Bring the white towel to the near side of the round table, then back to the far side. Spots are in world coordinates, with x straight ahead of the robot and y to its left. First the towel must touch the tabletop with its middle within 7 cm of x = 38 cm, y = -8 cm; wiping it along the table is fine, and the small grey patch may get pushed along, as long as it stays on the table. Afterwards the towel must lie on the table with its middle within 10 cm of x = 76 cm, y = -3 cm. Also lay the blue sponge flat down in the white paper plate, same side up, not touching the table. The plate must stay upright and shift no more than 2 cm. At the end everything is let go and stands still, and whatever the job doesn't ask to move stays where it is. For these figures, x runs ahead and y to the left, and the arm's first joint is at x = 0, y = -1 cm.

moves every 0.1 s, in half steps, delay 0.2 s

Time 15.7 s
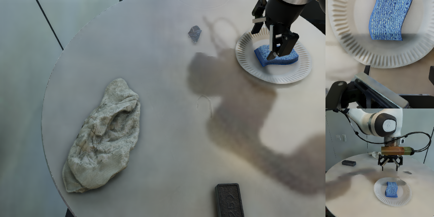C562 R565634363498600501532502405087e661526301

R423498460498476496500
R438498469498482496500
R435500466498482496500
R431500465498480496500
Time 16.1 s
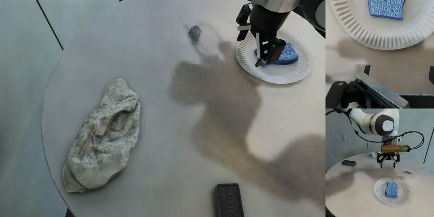C562 R555634357498600501541501409087e655526302

R421500461498476496500
R437498471498482496500
R434500468498480496500
R430500466498480496500
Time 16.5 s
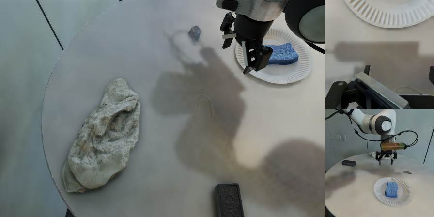C562 R547634353498600500549501413087e650527303

R420498460498476496500
R437498468500482494500
R433500466500480494500
R430500464500480494500
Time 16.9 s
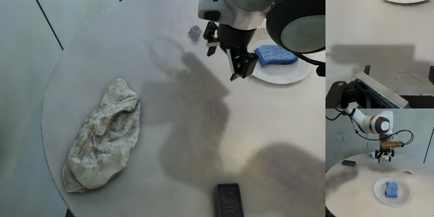C562 R537635347497600500557502418087e643528303

R420498457500476494500
R438498466498482493500
R434498465498482493500
R431500465498480493500
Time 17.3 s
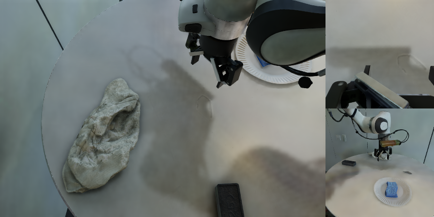C562 R528635341497600501565502424087e636529304

R420498460500476494500
R437498468500482494500
R433500464500480494500
R430500461500480494500
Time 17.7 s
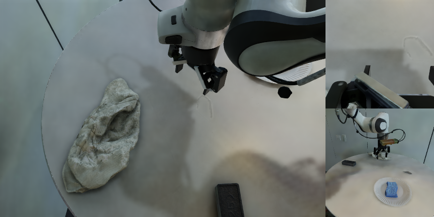C562 R517635335498600500574502432087e628532304

R420498457500476494500
R437498465500482494500
R433498464500480494500
R428498462500480494500
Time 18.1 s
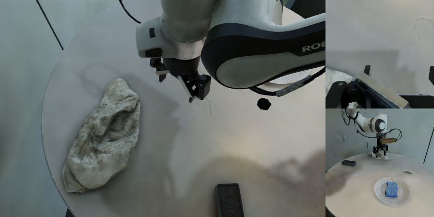C562 R508636330498600500579502439087e622534304

R417498457500476494500
R435498466500482494500
R430500464501482496500
R427500461501480496500
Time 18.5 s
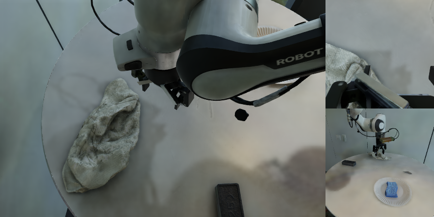C562 R499636325498600500585502447087e615538303

R415498456501476496500
R434498465501482496500
R431500465503480494500
R433500466503480494500
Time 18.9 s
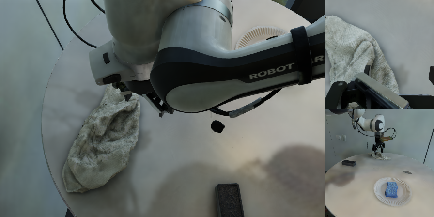C562 R488636318498600499590502457087e606544303

R430498466503480494500
R434498468504482496500
R451498479504486496500
R459498483506488494500
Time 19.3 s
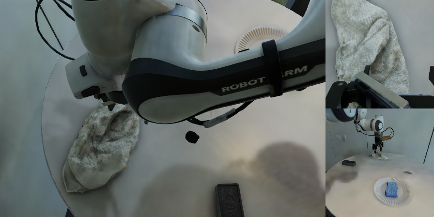C562 R479636313498600498594501465087e599550303

R466498487507490496500
R469496487507492496500
R473496488507492496500
R476496491507492496500
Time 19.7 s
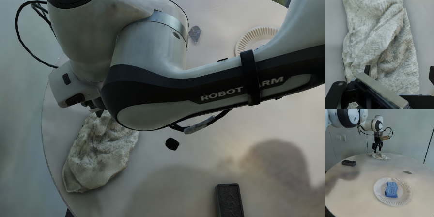C562 R475637311499600497595500469087e595555302

R477496492507492496500
R480496492508492497500
R480496492508492497500
R487496493508494497500
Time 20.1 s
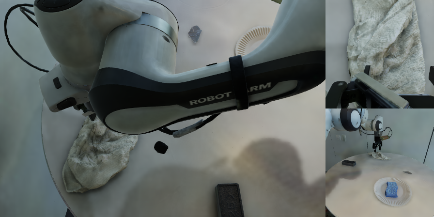C562 R471637309499600496596500472087e592559302

R491496495508496497500
R496496499508498497500
R500496500508498494500
R501496501508498494500
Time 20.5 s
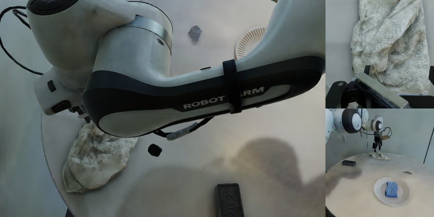C562 R469637308498600496596501474087e590561302

R501496501508498494500
R499498499507498498500
hold
hold
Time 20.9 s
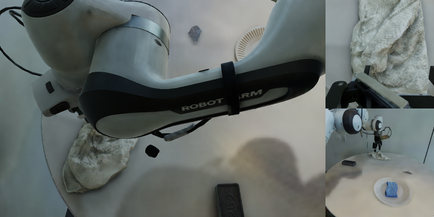C562 R469637308500600499597500475087e589562301

R502500504
R502498504
R502498504
hold
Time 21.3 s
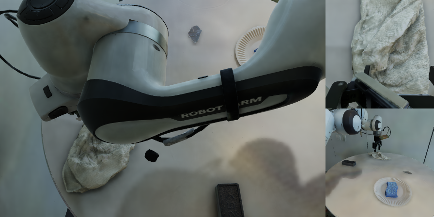C562 R469637308500600500597500476087e589562301

hold
hold
hold
hold
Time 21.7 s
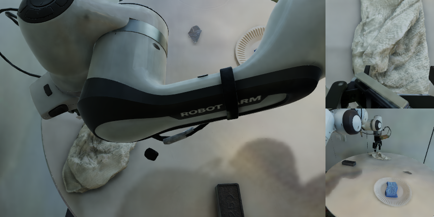C562 R469637308500600500597500475087e589562301

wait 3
R501524499
R501548499
R501564499
R499574499
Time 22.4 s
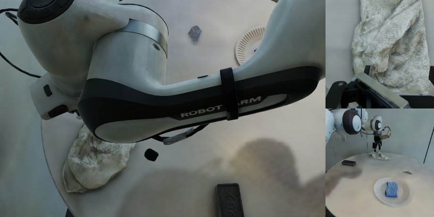C562 R469638308501600500597499475087e589563301

R496568499
R496558502
R496538502500500503467
R496520502500500503467
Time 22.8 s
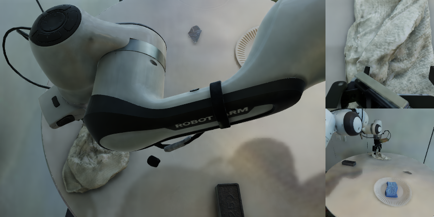C562 R470647308502600500597498475087e588564301

R494510503499500504469
R493506502500500506479
R493506502500500506488
R496506502
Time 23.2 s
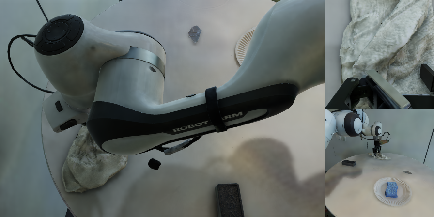C562 R470649308502600500597498475057e587565301

R499508501
R501508501
R504506501
R507506501
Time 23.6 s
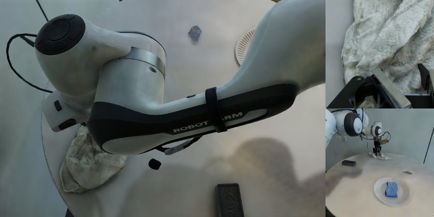C562 R468649308500600500597500475054e587565301

R507504501
R507504501
R507502501
R533502503500516497500
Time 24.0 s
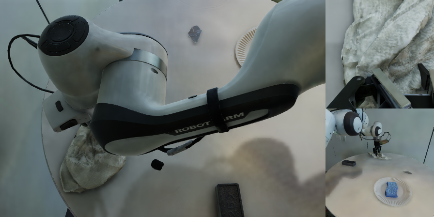C562 R468649308499600500597501475054e588564301

R560502504500532497500
R585502503500544497500
R605502506500550497500
R615500504498554496500
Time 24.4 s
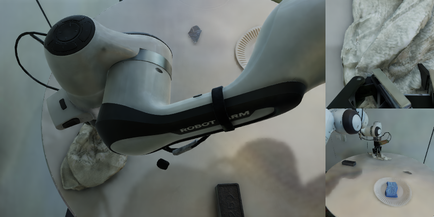C562 R472650308499600500593501464054e591559301

R622500502498556496500
R622500500497558497500
R619500497497558500500
R617498496497558500500
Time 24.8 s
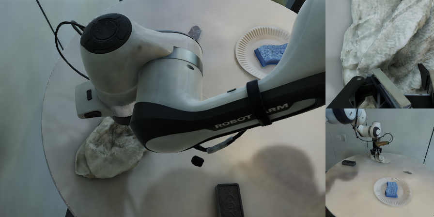C562 R484650310500600501582501443054e600550301

R614498496497558500500
R613496494497558500500
R609496496496558502500
R607496497496558502500
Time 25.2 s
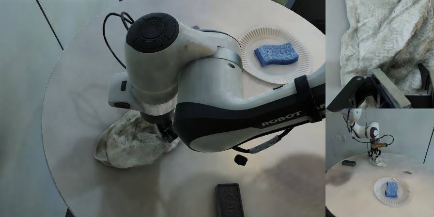C562 R500650311500600502563501422054e611540300

R606496499496558502500
R605496497496558502500
R603496499496558502500
R603496499499558501500
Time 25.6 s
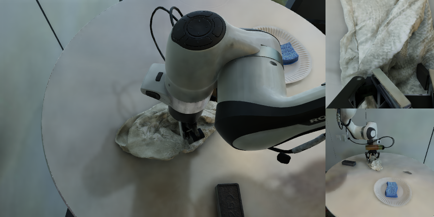C562 R515650312501600501538501407054e623534299

R602494500499558501500
R602494503499542501500
R602494506499528501500
R589494508500516500500
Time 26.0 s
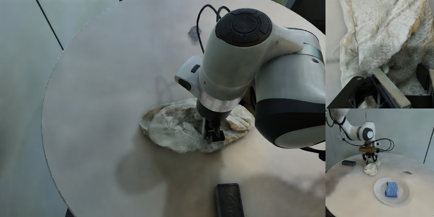C562 R532650312501600500507500400054e637529300

R589494510500508500500
R585494512
R580494512
R571494512
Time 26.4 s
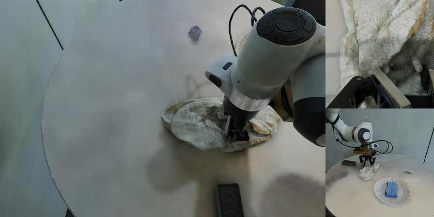C562 R546650313501600500502500400054e649527300

R547494512
R539494512
R529494513
R523494514
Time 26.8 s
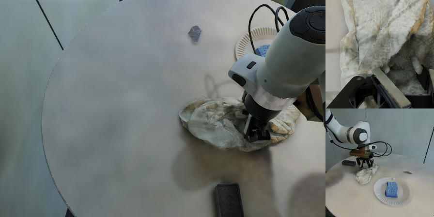C562 R555650313501600500502500400054e658526300

R520494514
R517494514
R516494515
R515494514
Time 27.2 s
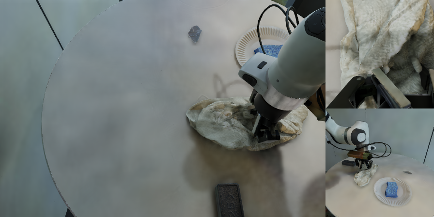C562 R560650313500600500502500400054e663526299

R513494515
R509494514
R503494514
R498494514
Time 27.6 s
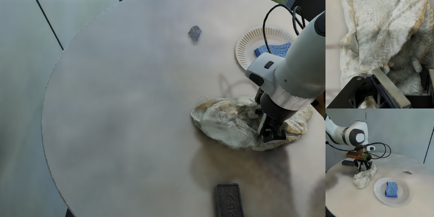C562 R563650313500600500502500400054e666527299

R495494514
R493494513
R493494513
R492494512
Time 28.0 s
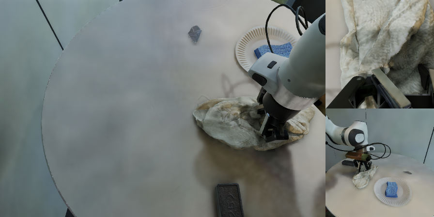C562 R564650313500600500501500400054e668527299

R493492510
R492494509
R493494504
R493494502
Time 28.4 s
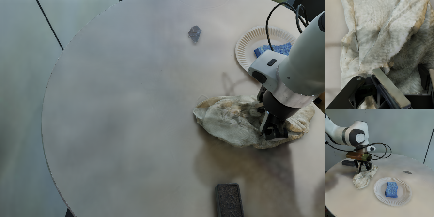C562 R564650315500600500501500400054e668527299

R493494499
R493496499
R493498499
R496498499
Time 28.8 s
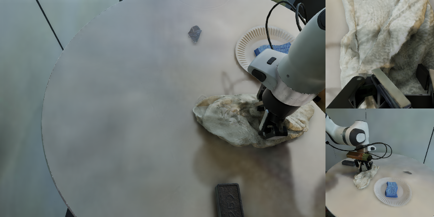C562 R564650315500600500500500400054e667527299

R497498497
R498498496
R498498496
R501500496
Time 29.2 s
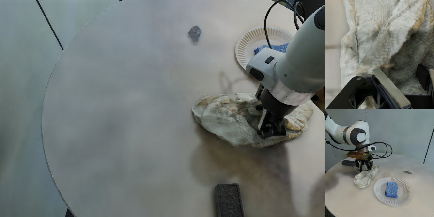C562 R563649315501600500500500400054e667527299

R501500496
hold
hold
hold
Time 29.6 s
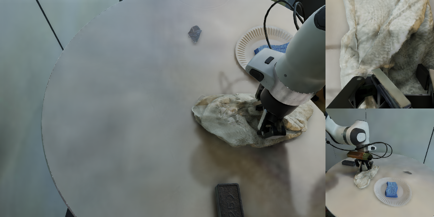C562 R563649315501600500501500400054e667527299

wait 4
R473500496
R443500496
R415500494
R392502494
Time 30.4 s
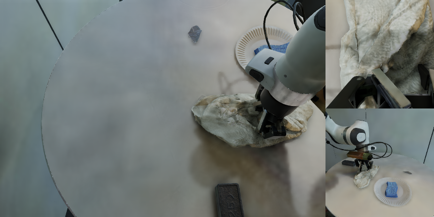C562 R562649315500600500501500400054e665527299

R384506495
R380508496
R377508496
R377506496
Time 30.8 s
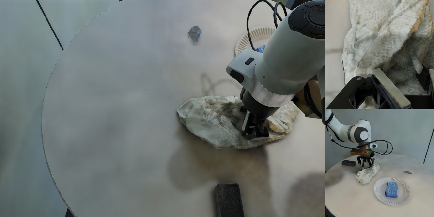C562 R551648314500600500502500400054e655526300

R377506496
R378506495
R381506495
R381504495
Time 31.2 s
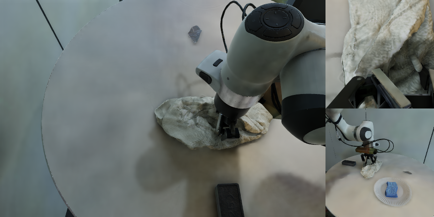C562 R534649314499600501502501400054e640528300

R381504495
R381504495
R381504495
R381506495
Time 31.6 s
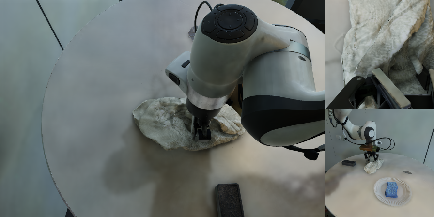C562 R521649313500600501502501400054e628531299

R381506495
R380506493
R378504495
R378504495
